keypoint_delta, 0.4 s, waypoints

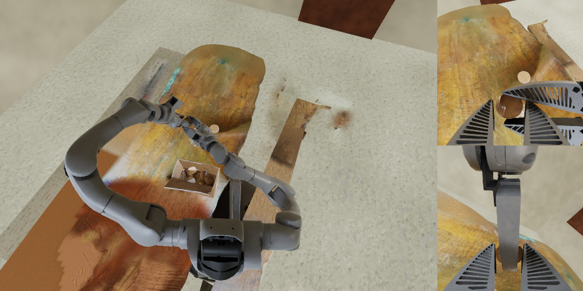R -155 1080 788, -56 29 77, 53 -59 61, 48. L -159 1073 790, 39 81 44, 72 3 -69, 56. Camera 1259, 1 86 51, 100 -1 0

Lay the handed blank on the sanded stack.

R525534511503497503499503498 L500500500503500497497500503
